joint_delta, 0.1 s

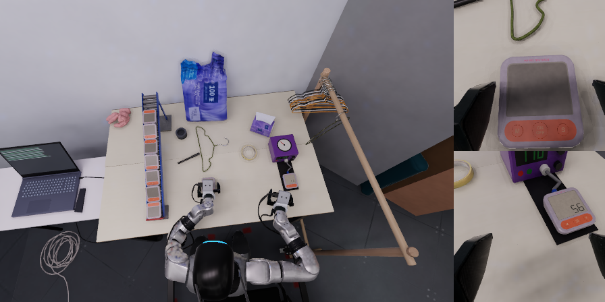R joints -3 -77 17 -24 89 10 -40, 328 -278 103, 85 -17 -49, -20 -98 0, 83. L joints -35 20 -37 0 -64 31 60, 378 77 39, 82 7 -57, 7 -100 -2, 82. Camera 57 -45 1145, 42 3 -91, 4 -100 -2

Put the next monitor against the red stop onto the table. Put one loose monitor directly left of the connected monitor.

R368608596459483575367500 L505541554390409577577501
